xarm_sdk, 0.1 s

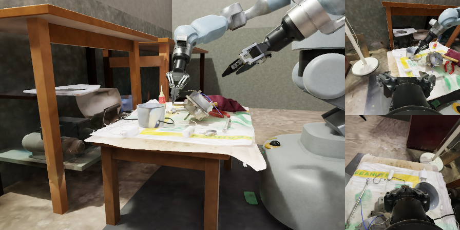R 501 169 103, 1 57 -82, 98 14 11, 2. L 291 324 204, 77 -23 -59, -27 -96 3, 104. Camera 237 983 230, 31 -93 -20, -95 -31 -1
right.set_servo_cartesian([501.3, 169.0, 102.9, 172.4, -33.7, 102.2])
right.set_gripper_position(15)
left.set_servo_cartesian([291.3, 324.4, 204.2, 177.2, -53.7, -13.3])
left.set_gripper_position(850)

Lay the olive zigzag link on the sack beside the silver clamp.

right.set_servo_cartesian([442.9, 209.0, 84.3, 172.6, -35.3, 100.0])
right.set_gripper_position(0)
